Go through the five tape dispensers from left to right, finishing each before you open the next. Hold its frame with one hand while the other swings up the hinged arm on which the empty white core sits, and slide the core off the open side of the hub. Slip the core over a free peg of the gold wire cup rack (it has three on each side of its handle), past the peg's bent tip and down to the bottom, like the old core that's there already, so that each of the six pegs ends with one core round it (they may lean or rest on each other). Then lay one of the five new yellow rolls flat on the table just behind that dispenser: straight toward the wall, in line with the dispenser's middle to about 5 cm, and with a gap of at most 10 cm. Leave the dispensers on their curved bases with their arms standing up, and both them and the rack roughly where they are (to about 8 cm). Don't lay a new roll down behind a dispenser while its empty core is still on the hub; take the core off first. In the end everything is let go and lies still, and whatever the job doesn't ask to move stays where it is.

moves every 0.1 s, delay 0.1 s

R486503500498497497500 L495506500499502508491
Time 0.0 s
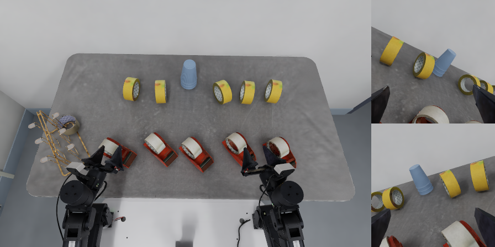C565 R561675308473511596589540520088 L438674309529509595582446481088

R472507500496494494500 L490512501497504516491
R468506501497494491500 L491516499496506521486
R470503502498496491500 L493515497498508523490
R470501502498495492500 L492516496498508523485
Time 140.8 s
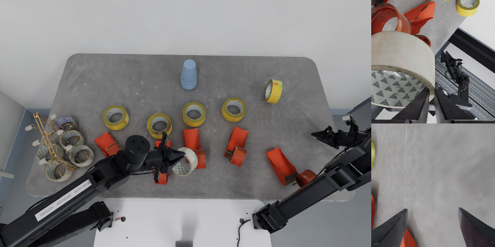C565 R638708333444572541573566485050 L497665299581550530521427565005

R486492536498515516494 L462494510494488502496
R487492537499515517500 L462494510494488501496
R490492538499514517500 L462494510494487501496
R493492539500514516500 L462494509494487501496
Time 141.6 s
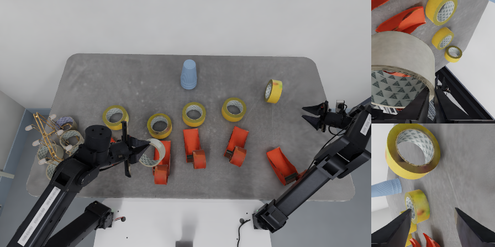C565 R629701361435549558531587461045 L469663308565559547497440580005

R499495540498510516500 L462496508494485499496
R498496540498510515500 L463495507495485499496
R496497540497510516500 L463496507495485500496
R495498541496510515500 L463495507496484499496
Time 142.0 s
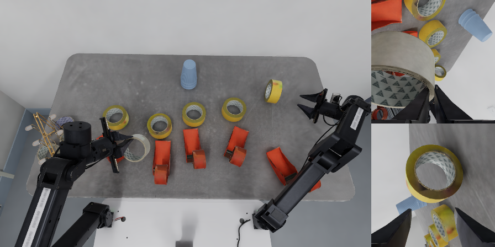C565 R627699375434539564507588454045 L455662313555563554479448582005

R491502538496509514500 L463496506496484499496
R489504535496508512500 L463495505496485499496
R488502530499505506500 L463496505496485498496
R488500525502502501500 L464496504496485498496
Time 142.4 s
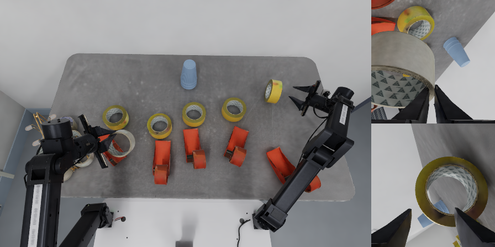C565 R622702387434533568488584447045 L440661317544566561459455579005

R495500516503501499500 L464496504496485498496
R502500508502501498500 L464496504496485498496
R505501504502502498500 L464497503496486498496
R505502503502501497500 L464496502496486498496
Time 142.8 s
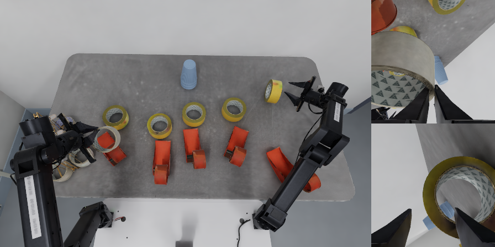C565 R619702390434532568486584447045 L426661320534569564442462572005

R505500504503501497500 L464496502496486497496
R505499504503501497500 L464497502496487497496
R504501502502501498500 L465497501497487497496
R502502501 L464497501497487497496
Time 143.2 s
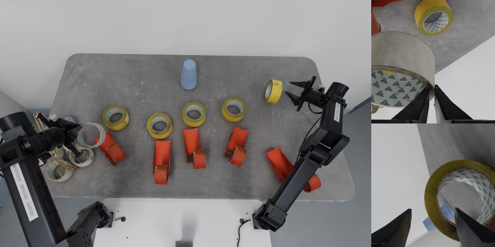C565 R620702391435532569487585449045 L411662323526572564428470562005

L465497501497488497496
L465498501496488496496
L465498501496488496496
L466498501496488496496
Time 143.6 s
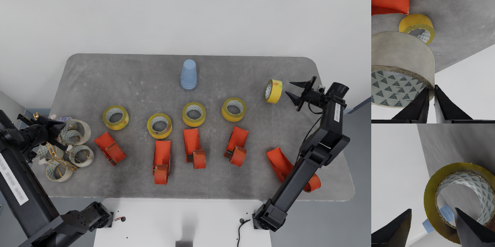C565 R621702391435532569488585449045 L396662325519574564417477551005

L466498501497489495496
L464498500497489495496
L465499501497489495496
L466499501497489495496
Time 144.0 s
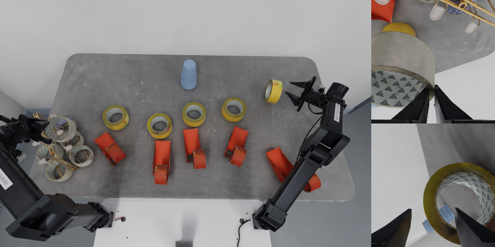C565 R621702391436532569488585449045 L381662327515576563410485540005

L466499501497489495496
L466499501497490495496
L467500501497490495496
L467501501498490494496
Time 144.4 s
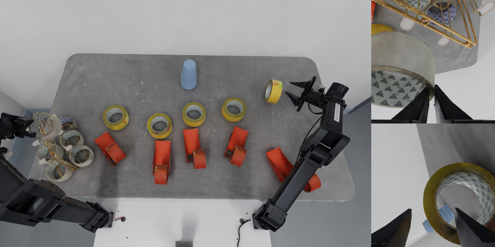C565 R621702391436532569488585449045 L367663329512577562405492529005

L466501501498489495496
L466501501498489495496
L466502501498489495496
L466504501498489495496
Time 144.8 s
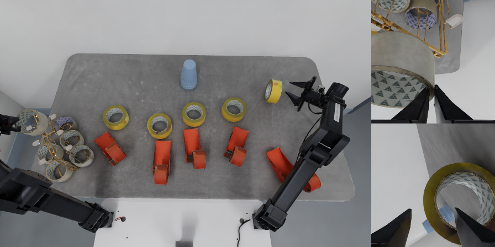C565 R621702391435532569488585449045 L353664332509577563401498517005

L480502498498493497496
L483502498498494498496
L481502499499493498496
L479505499499492498496
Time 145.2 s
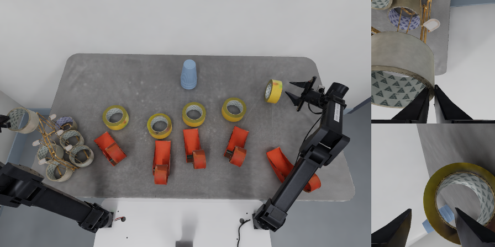C565 R621702391435532569488585449045 L344666333507578563400502509005

L487502498499495499496
L489500498499496501496
L489501498499496501496
L489502498499495500496
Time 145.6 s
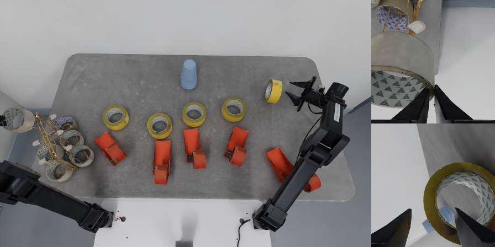C565 R620702391435532569488585449045 L339668334505578563400503504005

L490501498499495500496
L491500497499496500496
L491501497499496501496
L492502497499496500496
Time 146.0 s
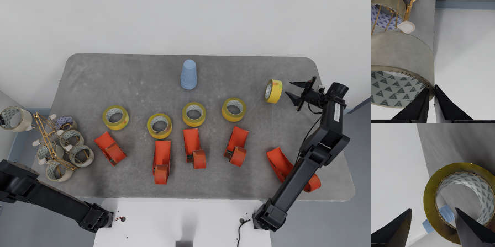C565 R620702391435532569488585449045 L336669335502578563400503500005

L492501498499497500496
L494500497
L498499496
L500498495
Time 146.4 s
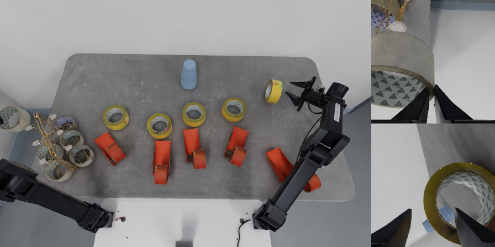C565 R620702391435532569488585449045 L334670335501578563400503499005

L500499495
L500499495
L500499496
L501498497
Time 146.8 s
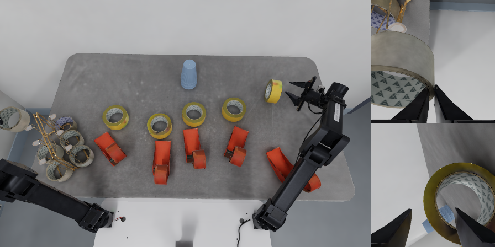C565 R620702391435532569488585449045 L334670335501578562400503498005

L501498498
L500498498
hold
hold
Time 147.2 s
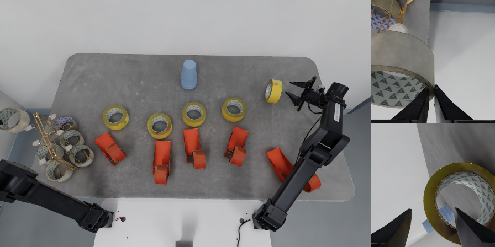C565 R620702391435532569488585449045 L334670334501578562400503497005

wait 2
R493502507500499500500 L500508498502501500496
R485504515 L499517496503502499496
R481508519 L496521499504503500496
R482512519 L497522503504504501496
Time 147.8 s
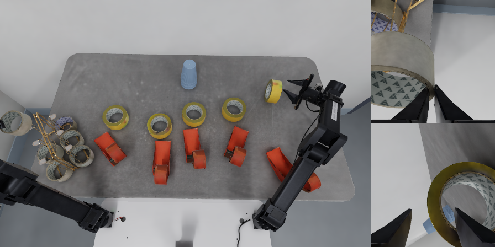C565 R615702395435532569489586450045 L334676332503578563400506498005

R489511514 L498523506504506501496
R492510512 L498524506504507501496
R495508509499500500460 L498527506504508500496
R496507507499500500460 L498530506504509499496
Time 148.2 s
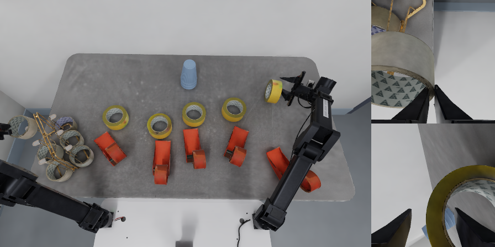C565 R611705400435532569489586449029 L334686333508576565400506505005

R498506503499500500471 L499530506505510499496
R499504501500500500480 L499528506505510499496
R499504501500500500480 L499527506505509499496
R499504501500500500480 L500526505504508499496
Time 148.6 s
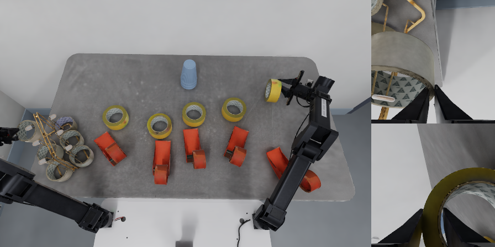C565 R611705400435532569489585449021 L334697335517572567402508517005

R504490499 L501525504504508499496
R509477498 L501525504504508499496
R509474496502499494490 L501525504504507499496
R507481493504499488490 L502525505504507499496
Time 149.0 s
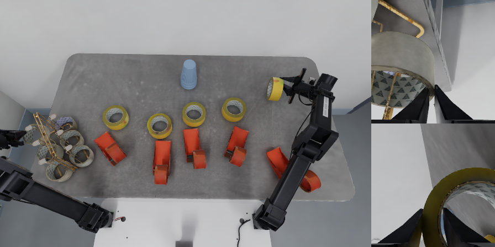C565 R614699400437536569493586449021 L334708336525570567404509526005

R500492487503498483490 L502521504503505499518
R494491482505496480490 L502518503502504499518
R490491477505494478490 L501510502502502500513
R489492474504492478490 L501505502
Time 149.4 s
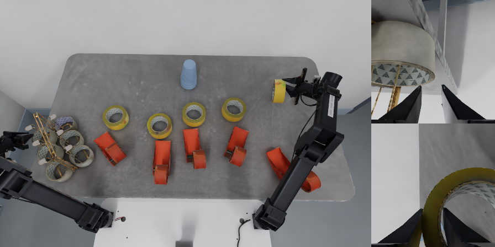C565 R612699394444548568514586450021 L334713336527568568405509530022

R489494472503492478490 L500502502
R489496471503492478490 L501500502
R489497472503491478490 L498491495
R489497473504491478490 L496482488
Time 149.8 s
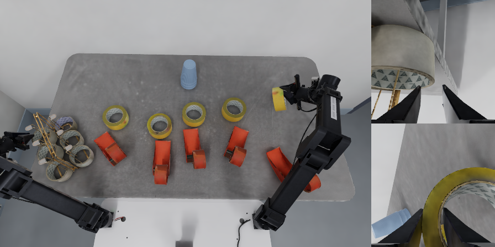C565 R608699382453563562542578453021 L334712336527568568405508530022

R490498473503492478490 L495476484
R491498475504492478490 L496474484
R492499476504493478490 L499471491
R492500476504493478490 L501470495
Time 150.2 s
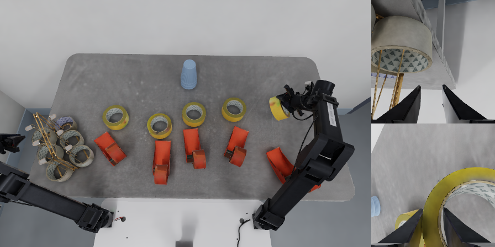C565 R603700370466574558566563459021 L331703331527568568405507530022

R492500476504493477490 L503470499
R493500476504493477490 L503471499
R493501476504493477490 L503485499
R493502476505494477490 L503498499
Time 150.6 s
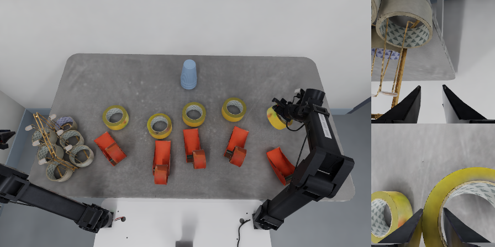C565 R599703358482581556584542466021 L331691331526568569405506530022

R493503478505494477490 L502503499
R494503480505494478490 L501502500
R496505485505494477490
R498508489505494477490
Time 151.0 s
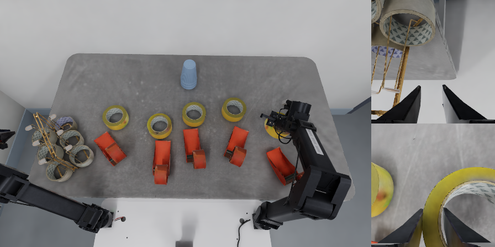C565 R594708348499583556595518475021 L332692331527568568405508530022

R501515496505495481490
R503521502505497486490
R504520506504499492490
R504517507504500496490
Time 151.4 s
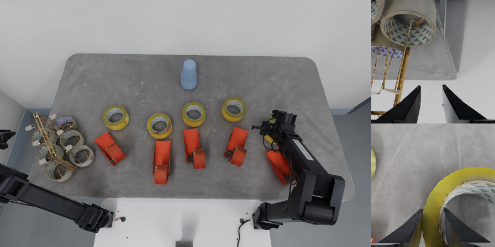C565 R594718345510581557598501481021 L332692331528568568405508530022

R504510507504500498519
R503506506503500498519
R502504502502500499515
hold
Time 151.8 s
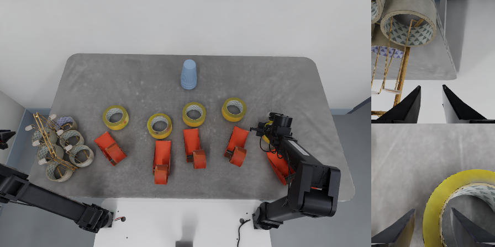C565 R594721346512579560598500481038 L332692331528568568405508530022

hold
hold
R500488495
R499478489
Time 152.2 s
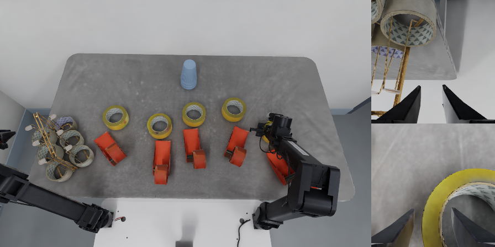C565 R594720346512579560598500481038 L332692331528568568405508530022

R498472487
R498473487
R499483492
R500484496
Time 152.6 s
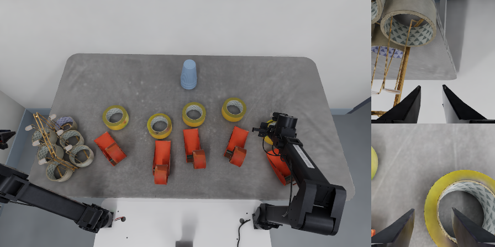C565 R594710342512578561598500481038 L332692331528568568405508530022

R500482497
R500478499
R500487498
R500491498
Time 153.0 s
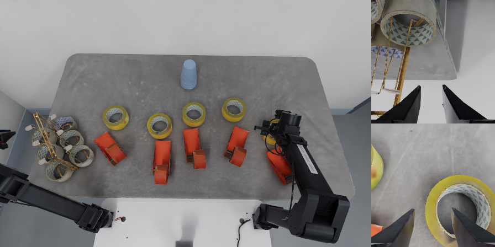C565 R594705341512579560598500481038 L332692331528568568405508530022

R500489499
R500487501
R500489500
R500490500
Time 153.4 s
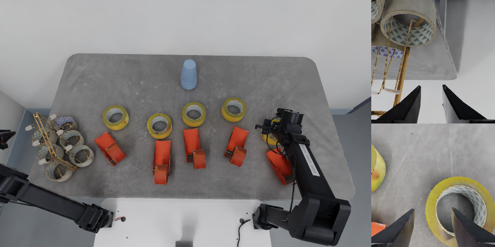C565 R593702341512579560598500481038 L332692331528568568405508530022

R500490500
R500489500
R500492500
R500495500
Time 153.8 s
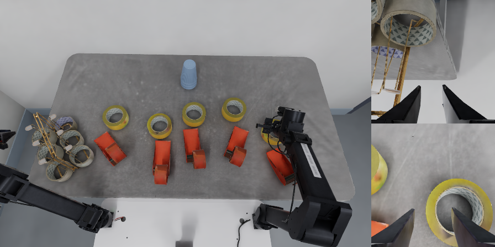C565 R593699341512579560598500481038 L332692331528568568405508530022

R500497500
R500497501
R500496501
R500496501
R500498500
hold
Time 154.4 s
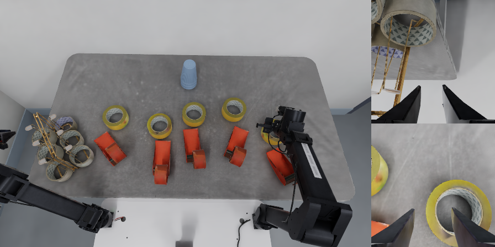C565 R593699341512579560598500481038 L332692331528568568405508530022

hold
hold
hold
hold
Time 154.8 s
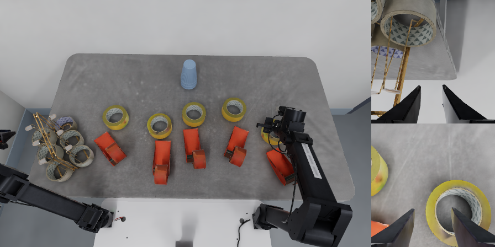C565 R594698341512579560598500481038 L332692331528568568405508530022

hold
hold
hold
hold
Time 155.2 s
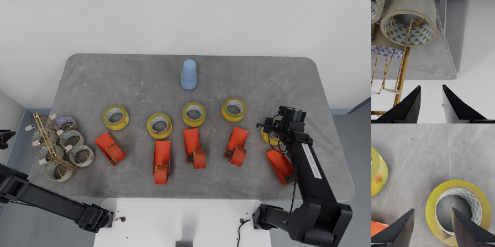C565 R594698341512579560598500481038 L332692331528568568405508530022

hold
hold
hold
hold
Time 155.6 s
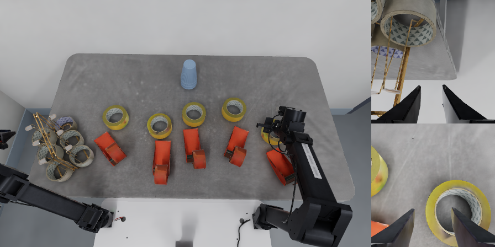C565 R594698341512579560598500481038 L332692331528568568405508530022

done
